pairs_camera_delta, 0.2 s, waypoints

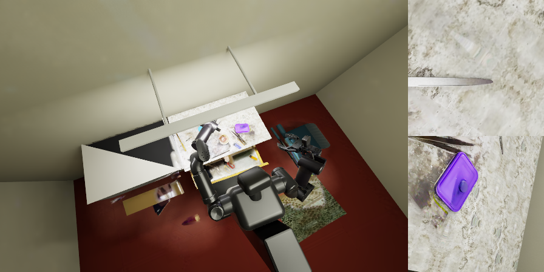R 608 21 1051, -54 -39 75, 74 -64 19, 103. L 96 -87 1260, 19 1 98, 83 53 -16, 103. Camera 1223, 0 -30 -95

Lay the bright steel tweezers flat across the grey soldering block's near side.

L: position x=+24 y=+1 z=+9 rotation rx=-0.1 ry=+0.0 rz=+0.1
